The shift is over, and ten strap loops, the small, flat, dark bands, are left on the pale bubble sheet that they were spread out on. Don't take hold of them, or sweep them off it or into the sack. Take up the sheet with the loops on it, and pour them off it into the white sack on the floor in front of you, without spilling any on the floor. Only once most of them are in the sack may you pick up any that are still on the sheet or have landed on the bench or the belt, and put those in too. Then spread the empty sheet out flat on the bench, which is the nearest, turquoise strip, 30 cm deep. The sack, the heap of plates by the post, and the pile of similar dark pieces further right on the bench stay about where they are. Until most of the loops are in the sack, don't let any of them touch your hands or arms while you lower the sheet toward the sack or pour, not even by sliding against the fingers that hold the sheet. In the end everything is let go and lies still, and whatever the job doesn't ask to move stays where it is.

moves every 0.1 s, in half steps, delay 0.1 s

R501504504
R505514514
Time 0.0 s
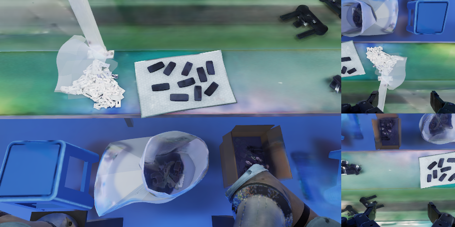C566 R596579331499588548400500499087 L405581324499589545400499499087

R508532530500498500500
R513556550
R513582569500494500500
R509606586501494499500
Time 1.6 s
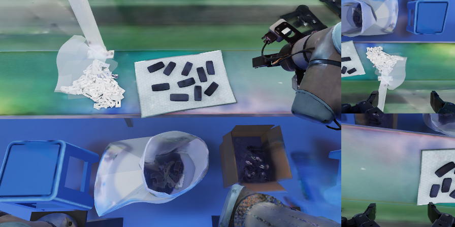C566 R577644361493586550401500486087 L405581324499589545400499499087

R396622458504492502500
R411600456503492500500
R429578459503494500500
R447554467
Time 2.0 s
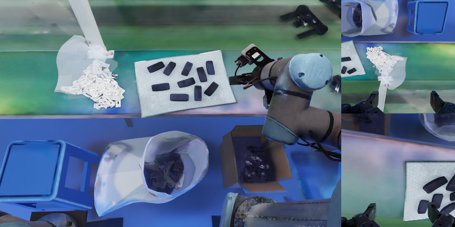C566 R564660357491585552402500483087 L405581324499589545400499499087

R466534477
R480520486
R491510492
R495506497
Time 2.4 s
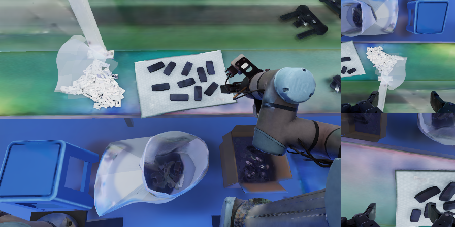C566 R559665354490585552402500481087 L405581324499589545400499499087

R497504497
hold
hold
hold
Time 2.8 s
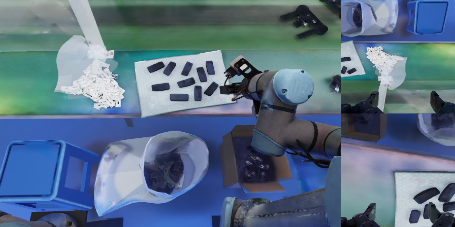C566 R559665353490585552402500481087 L405581324499589545400499499087

hold
L508508509
L526532533500498500500
L560568565497494500500
L600614598496492501500
L643662619496488501500
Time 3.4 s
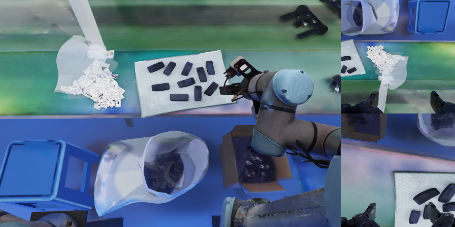C566 R559666353490585552402500481087 L408585328499590544400499498087

L623638597497490503500
L654672593499488501500
L681700580501486501500
L648666559501490501500
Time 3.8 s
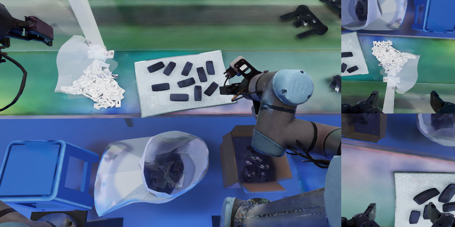C566 R559666353490585552402500481087 L424603341496590543400499493087

L672694543504488502500
L683712517507488502500
L647672506505490503500
L654688487510490502500
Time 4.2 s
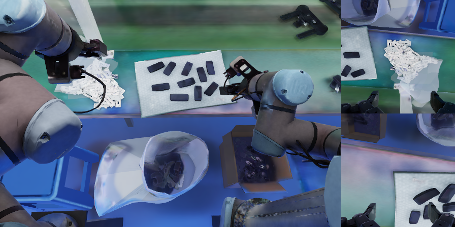C566 R559666353490585552402500481087 L445626347493590544401498488087

L648690465511490501500
L642692449514490501500
L627680438516490500500
L602652437514492498500
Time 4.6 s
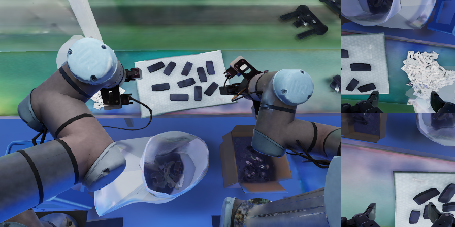C566 R559666353490585552402500481087 L464649345491588547401498484087

L571612448511494498500
L543572464507498499500
L524540479
L511520488
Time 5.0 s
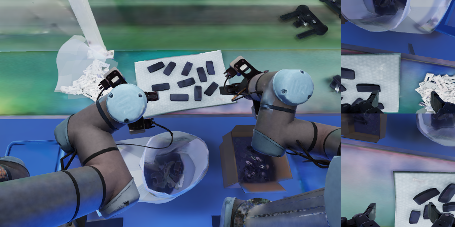C566 R559666353490585552402500481087 L474664338490585551402500481087

L505510493
L502506496
hold
hold
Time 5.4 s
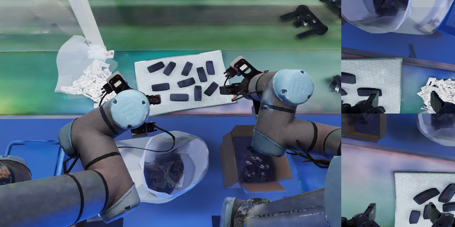C566 R559666353490585552402500481087 L475665337490585552402500482087

hold
hold
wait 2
R500504503494500500483 L501504504496500498483
R501510504490500498483 L501508507490500498483
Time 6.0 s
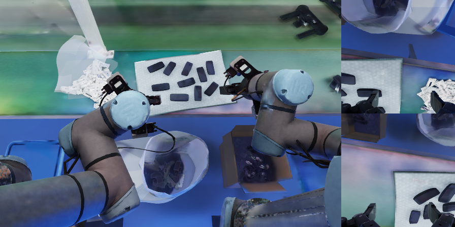C566 R559666353490585552402500481087 L475666337490585552402500482087

R502518509480500496466 L501518510480498496466
R502526511472500495466 L505524514473498494466
R502532514469500495460 L503530516471498494463
R502534514468500494465 L503530516468500494465
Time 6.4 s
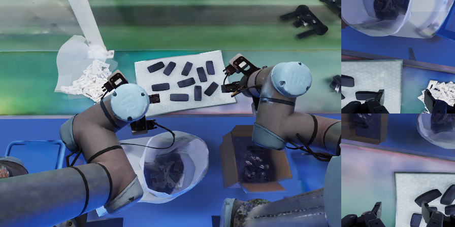C566 R559667354491588546402500481066 L475668338491588546402500481063

R501530513472500495475 L503526513473500494480
R499528511475500496482 L503524513476500494482
R501528510478500496491 L503524513479500494500
R499526508480500496500 L502524511480500496500
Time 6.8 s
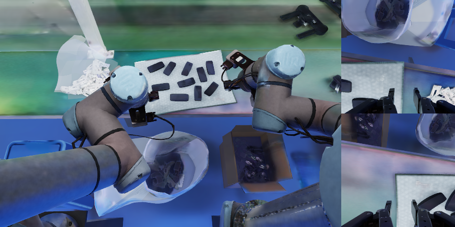C566 R559671356493593535402500481036 L475671339493593535402500481035

R500522506485500498500 L502518509485500498500
R500520506487500498500 L502518509487500498500
R500520506487500498500 L501516507489500496500
R500520506490500498500 L501516507490500498500
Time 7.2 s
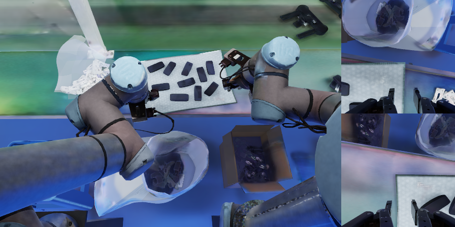C566 R559673357494596529402500481036 L475674340494596529402500481035

R500518506490500498500 L501516507490500498500
R500518503490500498500 L501514507490500498500
R500516503492500499500 L502514506493500498500
R499516501493500498500 L501512504493500498500
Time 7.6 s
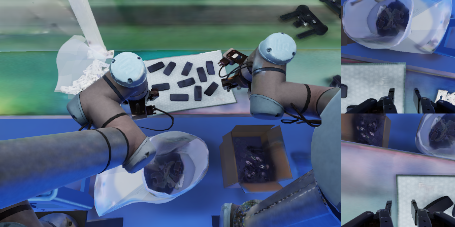C566 R560675358495597525402500481036 L475676341495597525402500481035

R499514501 L501512504
R499514501 L501510504
R500512500496500498500 L501508504
R500510500 L503508503
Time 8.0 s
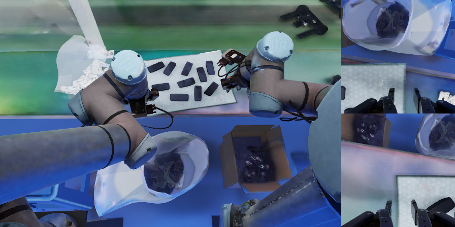C566 R560677358496597523402500481036 L475677341495597522402500481035

R500510500 L503506503497500500500
R500510500 L503506503
R500510500497500500500 L503506503
R499510501 L500506503
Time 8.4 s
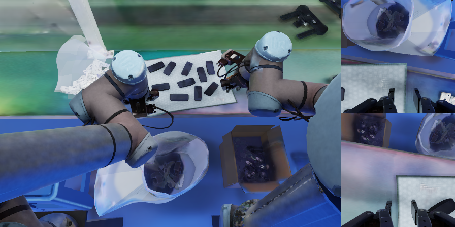C566 R560678358496597522402500481036 L475678342496598522402500481035

R499510501 L500506503
R497510500 L500508503
R499510499 L503506503
R499508499 L503508503
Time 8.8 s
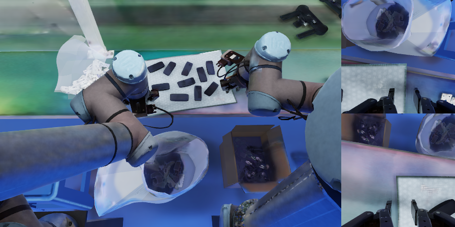C566 R560679358496598521402500481036 L475679342495598521402499481035

R500508500 L501506501
R499506499497500500464 L501504501499500499464
R499506499497500500464 L501502501499500499464
R499504499497500500464 L500502500499500499464
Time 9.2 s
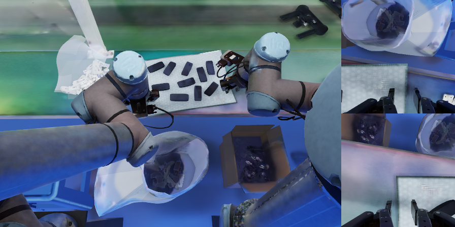C566 R560680359496598521402500481036 L475680342495598521402500481035

hold
R499502499500500500474 L501500501499500499480
R499502499500500500489 L501498501500500500491
R499500499500500500491 L501498501500500500491
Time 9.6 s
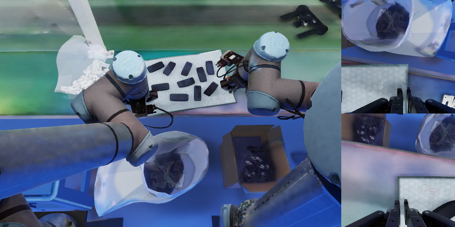C566 R560680359496598520402500481009 L475680342496598520402500481008

R499500499500500500491 L501498501500500500491
R499500499500500500491
hold
hold
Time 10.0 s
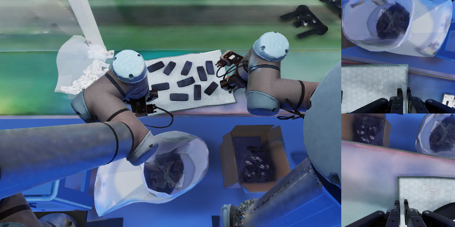C566 R559680359496598520402500481009 L475680342496598520402500481008

hold
hold
hold
hold
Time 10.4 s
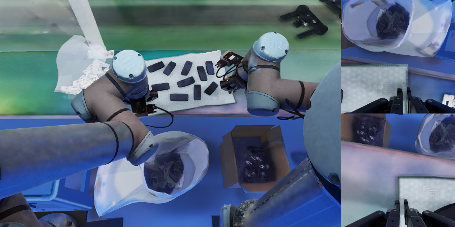C566 R559680358496598520402500481009 L475680342496598520402500481008

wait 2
R500494500 L500494500
R501488499 L500488500
R499480496 L501478499
R498472494 L501470499
R495466491 L504464499
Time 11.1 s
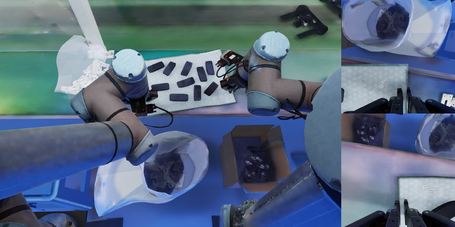C566 R559679358496598520402500481009 L475679342496598520402500481008

R494460490 L506460498500502500491
R492458488500502500491 L507458499
R491458487 L507456499500504500491
R491458487500504500491 L507456499
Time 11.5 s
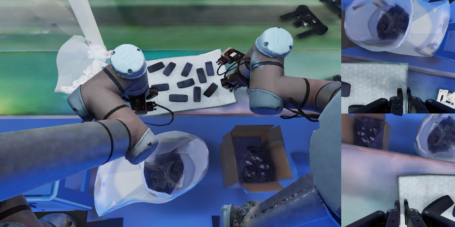C566 R559675357496598520402500482009 L476675342496598520402500481009

R490458485 L506456498
R490458485500504500491 L506458498500504500491
R488458484 L506458498
R487458482500506500491 L507458499500506500491
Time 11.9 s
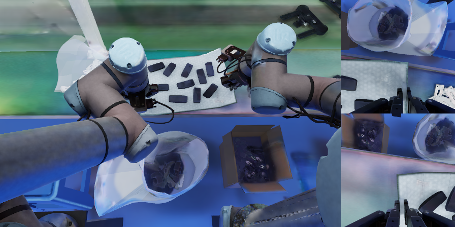C566 R557670355496598521401500483009 L476670341496598520402500483009

R487460482 L509460498
R486460481 L509460498500506500491
R486460481500506500491 L509460498500506500491
R486462481 L509460498501506499491
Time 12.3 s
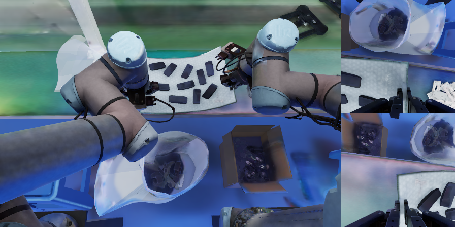C566 R556665353497598521401500485009 L477665341496598520401499485009

R483462481500506500491 L509460498501506499491
R483462481 L509460498
R483462481500506500491 L509462498500506500491
R483462481 L510462496
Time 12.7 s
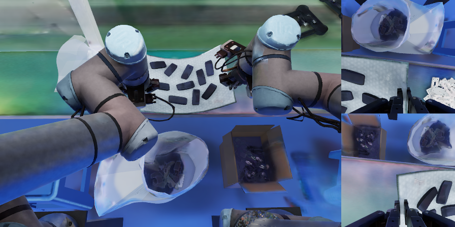C566 R554660350497598521401500487009 L478660341497598521401500487009

R481462482500506500491 L511462498500506500491
R481462482 L511462498
R481462482499506499491 L511460498500506500491
R481462482 L511460498
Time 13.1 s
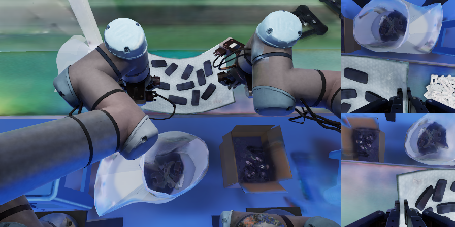C566 R552656348497598521401500490009 L479656340497598521401500489009

R480462483499506499491 L511460498500506500491
R480462483 L511462498
R480462483 L511462498500506500491
R480462483500504500491 L511462498500506500491
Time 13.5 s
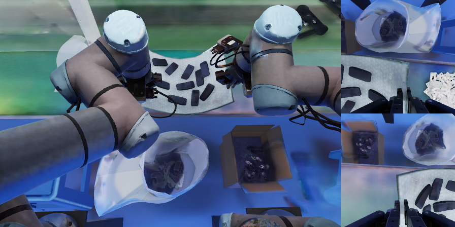C566 R549651346498598520400500492009 L480651340498598521400500491009

R480462483500506500491 L511462498500506500491
R480462483 L513462497
R478462485 L513462497500506500491
R478462485500506500491 L513462497
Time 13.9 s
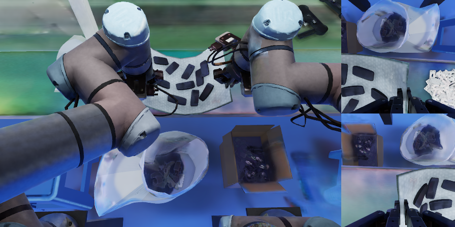C566 R547647344499598520400500494009 L481647340498598521400499493009

R478462485 L513462497500506500491
R481466488 L510466496
R484470488 L510470496
R488480492 L507478499
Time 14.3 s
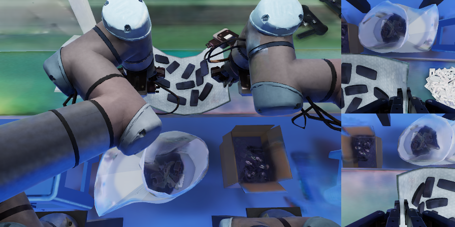C566 R544642342499598521400500496009 L482643339498598521400499496009

R493486495 L504486499
R496492498 L503492500
R499496499 L503496500
L503498500
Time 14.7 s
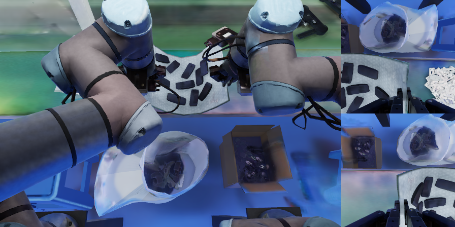C566 R543641341499598521400500496009 L483641339498598521400499496009

hold
hold
hold
hold
hold
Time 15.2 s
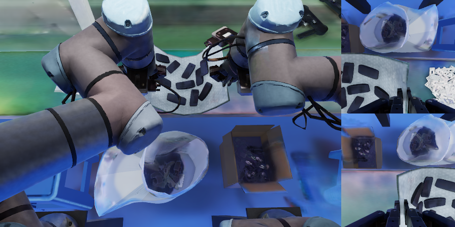C566 R543640341499598521400500496009 L483640339499598521400499496009

hold
R498500494 L500498494
R496498490 L501498489
R494496478 L500496476
R492496467 L499496466
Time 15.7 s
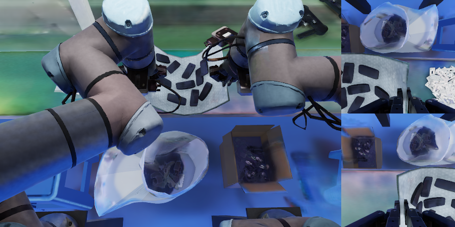C566 R543640341499598521400500496009 L484640339499598521400500496009

R493496458 L498496459
R491496457 L500496457
R491496454 L498496456
R491496454 L500496455
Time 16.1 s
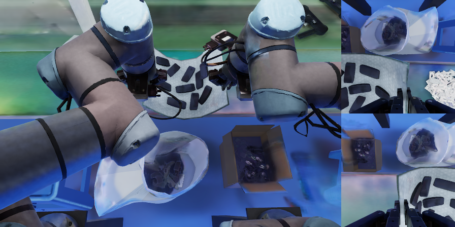C566 R542639337499598521400500496009 L484639334499598521400500496009

R492496451 L499496453
R493496453 L499496453499500499491
R492496451 L499496453
R493496453497502500491 L499496453
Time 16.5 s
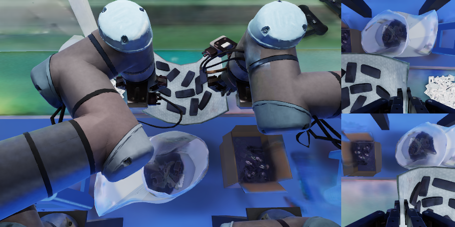C566 R541638331499598521400500496009 L484638329499598521400500496009

R492496451 L500496452
R492498451 L500498452497500500491
R493498450 L500498452
R493498450 L499498450
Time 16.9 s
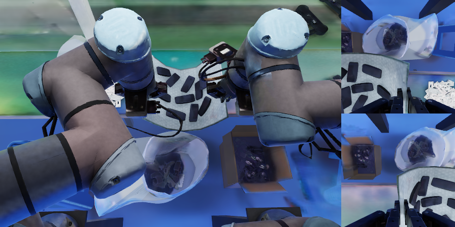C566 R540638325499598520400500497009 L484638324500598520400501497009

R493498450 L499498450
R494498451 L499498453
R494498451497500500491 L499498453496500501491
R496498453 L499498453
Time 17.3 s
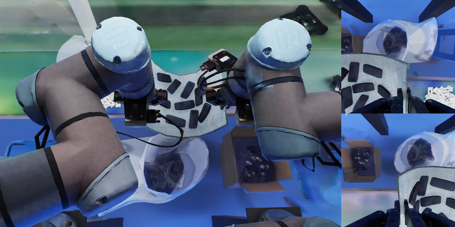C566 R539637320499598520400500497009 L485637318500598520400501497009

R494498451 L500498452
R494498451497500500491 L499498450
R494498451 L499498450
R496498450496500501491 L499498450497500500491
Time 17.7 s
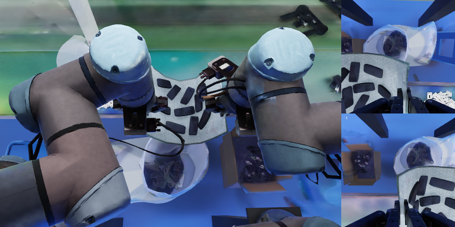C566 R538636314499598519400500497009 L485636312500598518400500497009

R497498452 L499500450
R497498452494500500491 L499500450496500501491
R496498450 L499500450
R496500450 L500500452
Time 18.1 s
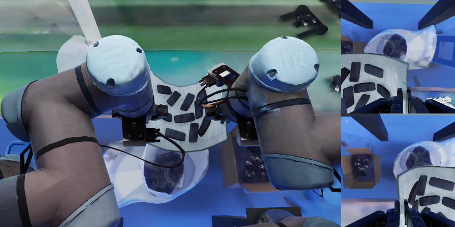C566 R538636308499598517400500497009 L485636306500598517400500497009

R497500452494500500491 L500500452496500501491
R499500450 L500500452
R499500450 L499500450494500500491
R499500450494500500491 L497500452
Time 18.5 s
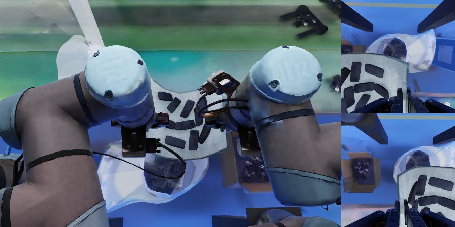C566 R538635303499599516400500497009 L485635301500599516400500497009

R499500450 L497502452494500500491
R499502450 L497502452493500501491
R499502450494500500491 L499502450493500501491
R499504450494500500491 L499504450493500501491
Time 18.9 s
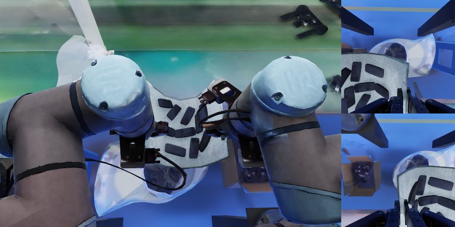C566 R537635297500599514400500497008 L485635295500599514400501497009

R499504450492500499491 L499504450493500501491
R499506450492500499491 L499506450493500501491
R499508450492500499491 L500508452493500501491
R497508452492500499491 L500510452493500501491
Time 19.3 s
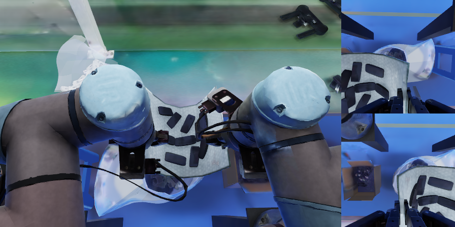C566 R537635291500599511400500497009 L486635289500599511400500497009

R497512452490500501491 L500512452490500501491
R497514452490500501491 L500514452490500501491
R497518452487500501491 L501518453487500501491
R497520454486500499491 L500522455486500499491
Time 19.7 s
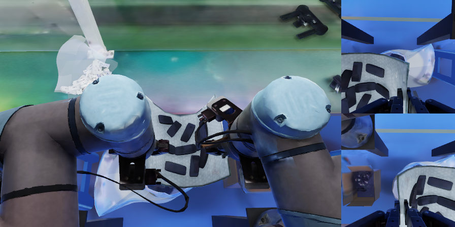C566 R537636285500600507400500497009 L486636283500600507400500497009

R497526457483500499491 L501528459484500500491
R497530460483500499491 L501532462483500499491
R495538467480500499491 L502538469482500500491
R495542473479500500491 L502542475479500500491
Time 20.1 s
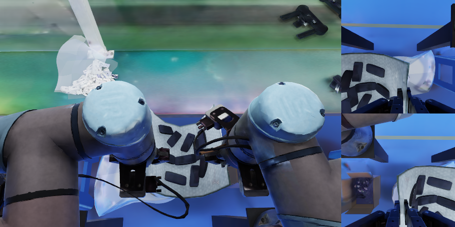C566 R537639280500600501400500497009 L486639278500600501400500497009

R495546483479500500491 L502546485479500500491
R495548488479500500491 L502548490479500500491
R495548494479500500491 L503548495479500500491
R496550498477500499491 L501550499479500500491
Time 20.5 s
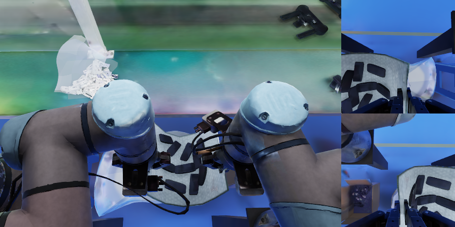C566 R536644278500600493400500496008 L487644276500600492400500497009

R496550501477500499491 L501550501477498499491
R496550501476500500491 L503550503476498500491
R497548503476502500491 L501550504476498500491
R497548505473502500491 L500548506473500500491
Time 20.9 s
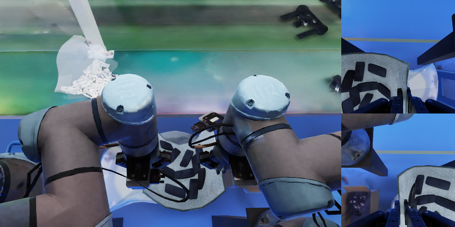C566 R536650278501599483400500496008 L488649276501599483400500497009

R497548508470502500491 L499548508472500498491
R498548513469500498491 L499548511469500498491
R498544515467500499491 L502544514469500498491
R498542515470500500491 L500542516469500498491
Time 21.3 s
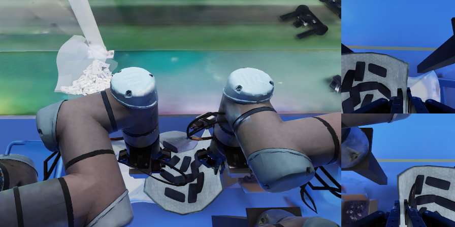C566 R535655278501596471400500497009 L487655277501596472400500497009

R498536515470500500491 L500536516470500500491
R498528515473500500491 L499528517472500498491
R499522517473500500491 L499522517473500500491
R499516517473500500491 L499516517473500500491
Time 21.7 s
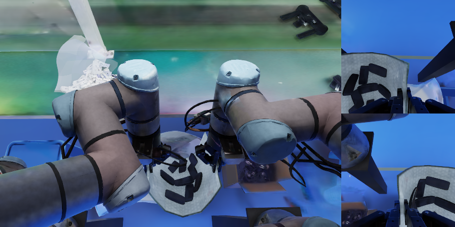C566 R535660280501592460400500497009 L488660279501592460400500497009

R499510517473500500491 L499510517473500500491
R499506517473500500491 L499506517473500500491
R500504518473500500491 L499504520473498500491
R500502518473500500491 L499502520473498500491
